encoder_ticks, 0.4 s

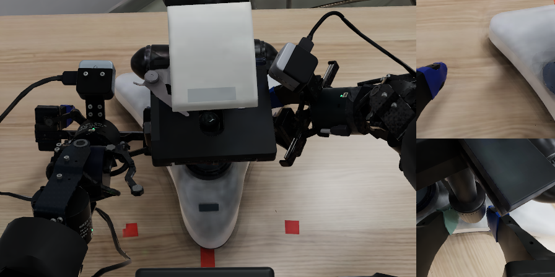R joints 54 16 -89 14 39 44 35, 411 -63 100, 37 74 -55, 89 -45 -1, 29. L joints -29 -6 19 43 -16 9 11, 438 137 63, 80 -3 -60, -5 -100 -1, 99. Camera -70 9 818, 52 -1 -85, -2 -100 0
2664,2233,1035,2205,2488,2553,2443,29,1714,1983,2260,2540,1865,2151,2171,99

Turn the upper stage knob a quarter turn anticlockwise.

2664,2236,1035,2214,2492,2547,2433,40,1721,1986,2265,2532,1865,2148,2183,100
